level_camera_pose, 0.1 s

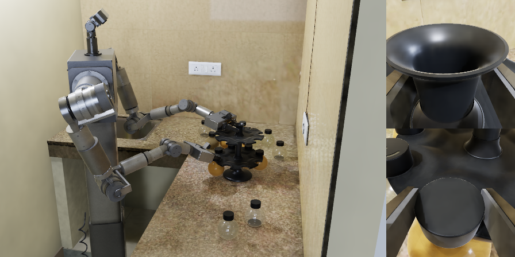R 107 816 1846, 76 41 50, 54 3 -84, 40. L 221 684 1869, 74 16 -65, -67 1 -75, 38. Camera 933, 0 34 94, 100 0 0
R527704711576541550554503416040 L555671717574516435433501425038

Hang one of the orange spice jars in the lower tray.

R527704712577541549553502416036 L555671717574516435434501425034
